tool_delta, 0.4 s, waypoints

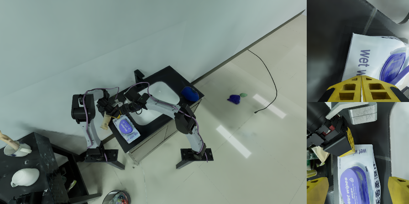R -175 803 437, -57 81 15, 74 42 53, 66. L -259 908 432, 56 76 -34, 66 -65 -38, 0. Camera 943, 1 85 53, 100 -1 0

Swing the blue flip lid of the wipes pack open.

R440505521530479503490 L501494502503500502500
